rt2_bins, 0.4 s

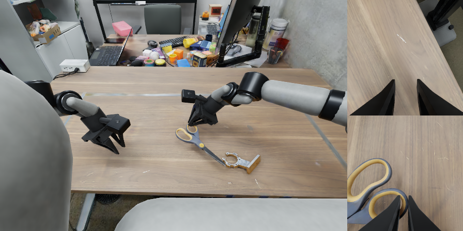R 480 -1 69, -2 58 -81, 100 2 -1, 10. L 354 229 94, -23 -42 -88, -89 45 2, 26. Base. Camera 62 60 535, 70 0 -72, 1 -100 0

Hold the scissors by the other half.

0 129 163 125 127 129 148 255 138 113 114 113 133 118 183 128 128 128
